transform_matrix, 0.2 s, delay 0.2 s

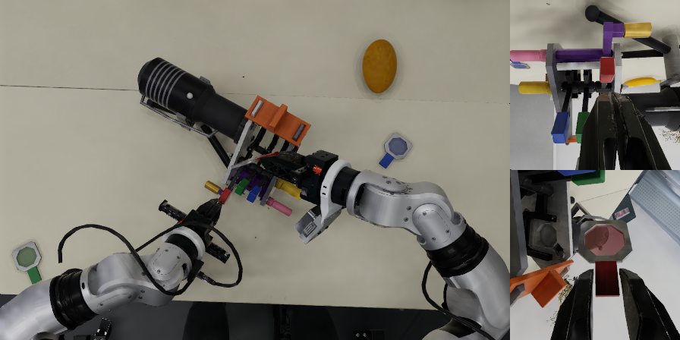R 317 -6 226, 41 79 -45, -45 60 65, 16. L 267 77 132, 68 -35 -64, 47 88 3, 0. Camera 144 13 840, 25 1 -97, 3 -100 0
right matrix: -0.791 -0.454 0.410 0.317 0.064 0.605 0.794 -0.006 -0.609 0.654 -0.449 0.226; gripper: 0.016
left matrix: -0.556 0.471 0.685 0.267 0.321 0.882 -0.346 0.077 -0.767 0.027 -0.642 0.132; gripper: 0.000

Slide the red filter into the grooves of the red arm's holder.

right matrix: -0.644 -0.595 0.481 0.325 -0.160 0.720 0.676 0.003 -0.748 0.358 -0.559 0.243; gripper: 0.000
left matrix: -0.556 0.472 0.684 0.267 0.322 0.881 -0.346 0.077 -0.766 0.028 -0.642 0.131
